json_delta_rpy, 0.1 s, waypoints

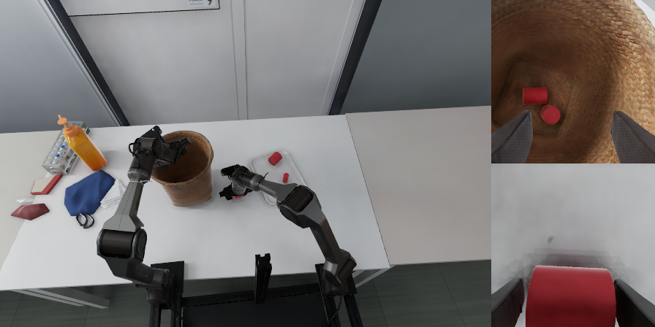R 357 24 21, 22 8 -97, 33 -94 0, 69. L 387 236 273, 49 -9 -87, 42 -85 32, 61. Camera -192 -12 1057, 56 0 -83, -4 -100 -3

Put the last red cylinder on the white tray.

{"right": {"rotation": {"roll": 0.1, "pitch": -0.1, "yaw": -0.4}, "grip": 0.28}, "left": {"position": {"x": -0.3, "y": 0.1, "z": -0.6}, "rotation": {"roll": 0.6, "pitch": 0.6, "yaw": 0.0}, "grip": 0.63}}
